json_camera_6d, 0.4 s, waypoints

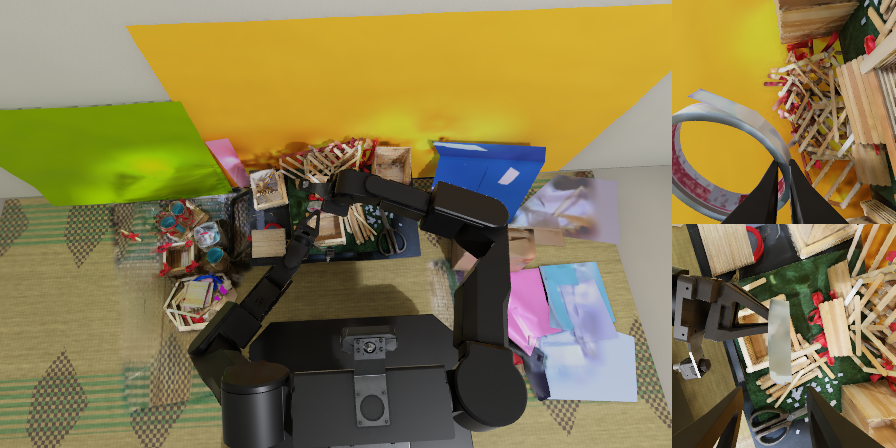R -15 -58 1063, -26 18 95, 19 -95 24, 43. L -59 -31 1176, 44 -86 25, -14 20 97, 7. Camera 1240, 0 -35 -94
{"right": {"position": [-0.015, -0.058, 1.063], "rotation": [-0.946, -0.245, -0.215, 0.192, -0.952, 0.239], "gripper": 0.043}, "left": {"position": [-0.059, -0.031, 1.176], "rotation": [0.886, 0.463, 0.032, -0.142, 0.204, 0.969], "gripper": 0.007}}

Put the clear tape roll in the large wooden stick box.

{"right": {"position": [-0.039, -0.055, 1.103], "rotation": [-0.957, -0.246, -0.155, 0.200, -0.943, 0.264], "gripper": 0.042}, "left": {"position": [-0.059, -0.031, 1.176], "rotation": [0.886, 0.463, 0.034, -0.143, 0.203, 0.969], "gripper": 0.000}}
